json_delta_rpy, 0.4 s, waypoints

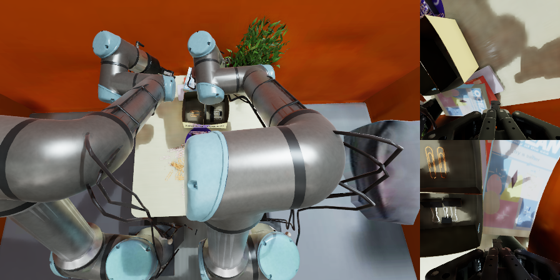R 599 -105 71, 13 -34 -93, 99 -4 15, 0. L 633 117 88, 20 -49 -85, 47 81 -35, 0. Camera 109 -3 871, 31 -3 -95, -4 -100 2

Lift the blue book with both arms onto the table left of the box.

{"right": {"position": {"x": 16.1, "y": 0.0, "z": -23.1}, "rotation": {"roll": 6.9, "pitch": -6.9, "yaw": -4.3}, "grip": 0.00}, "left": {"position": {"x": 17.5, "y": -7.8, "z": -21.8}, "rotation": {"roll": 14.3, "pitch": -16.1, "yaw": -42.6}}}
